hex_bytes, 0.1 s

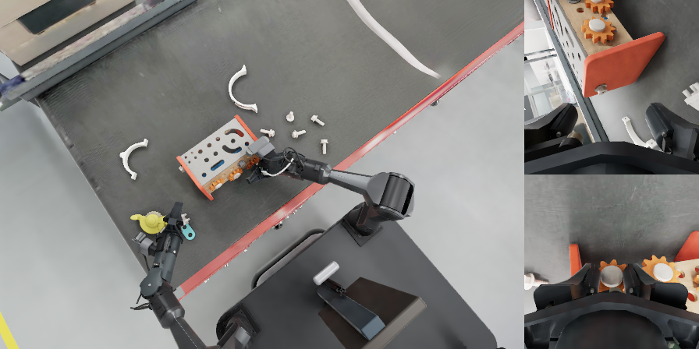R -10 929 250, -45 86 22, -73 -22 -64, 25. L -246 851 79, 5 47 88, -23 87 -44, 71. Camera 1021, 1 97 23, 100 -1 0

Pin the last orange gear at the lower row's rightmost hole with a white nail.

7E481380183583684EFE4800800800800800800285
